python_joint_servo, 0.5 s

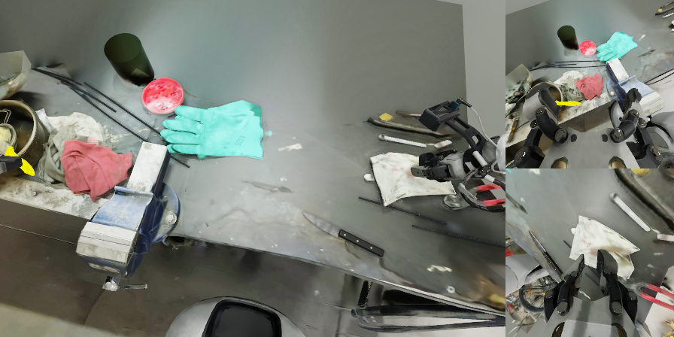R joints 17 -44 -10 -59 21 -28 75, 555 -284 90, 15 43 -89, 66 -71 -24, 22. L joints 113 -30 -162 -117 -7 -18 -80, 356 449 278, 77 -30 -56, -37 -93 -1, 120. Camera 236 4 719, 35 9 -93, 24 -97 0
right.servo_j([0.298, -0.772, -0.173, -1.022, 0.367, -0.492, 1.310])
right.gripper.move(0.022)
left.servo_j([1.966, -0.529, -2.830, -2.050, -0.130, -0.309, -1.390])
left.gripper.move(0.120)

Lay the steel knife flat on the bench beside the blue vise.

right.servo_j([0.376, -0.665, -0.196, -1.419, 0.257, -0.445, 1.345])
right.gripper.move(0.042)
